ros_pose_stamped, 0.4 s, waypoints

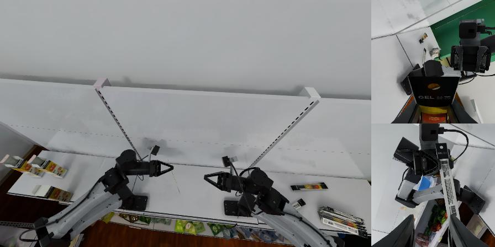R 67 -91 291, 16 99 -5, 39 -11 -91, 32. L 112 72 262, 14 -98 -16, -41 -20 89, 24. Camera -121 -12 882, 62 3 -78, 5 -100 0
right_pose: {position: {x: 0.0674, y: -0.0911, z: 0.2905}, orientation: {x: -0.719, y: -0.090, z: -0.196, w: 0.661}}
right_gripper: {position: 0.0324}
left_pose: {position: {x: 0.1120, y: 0.0716, z: 0.2619}, orientation: {x: 0.752, y: -0.119, z: 0.188, w: 0.620}}
left_gripper: {position: 0.0237}

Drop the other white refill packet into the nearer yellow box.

right_pose: {position: {x: 0.0653, y: -0.0939, z: 0.2964}, orientation: {x: -0.714, y: -0.096, z: -0.203, w: 0.663}}
right_gripper: {position: 0.0314}
left_pose: {position: {x: 0.1455, y: 0.1177, z: 0.2647}, orientation: {x: 0.781, y: -0.050, z: 0.283, w: 0.554}}
left_gripper: {position: 0.0135}
